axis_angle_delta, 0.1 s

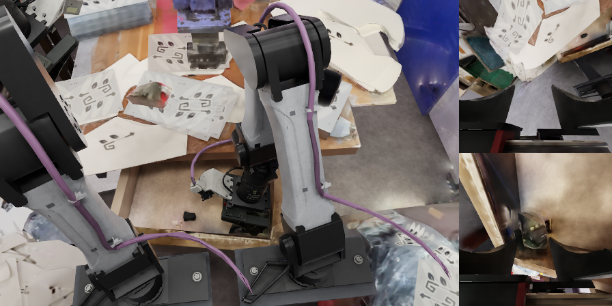R 153 -74 -110, -20 28 -94, 95 -15 -25, 71. L 304 294 241, 20 -1 -98, -63 -76 -12, 86. Camera -116 3 699, 48 -5 -87, -10 -99 0

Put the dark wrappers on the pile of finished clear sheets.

right position: 1.1 -0.1 -0.5; rotation: 0.18 -0.95 0.27 1.4; gripper: 7.0
left position: 0.0 0.0 0.0; rotation: 0.52 -0.51 -0.68 0.1; gripper: 8.7
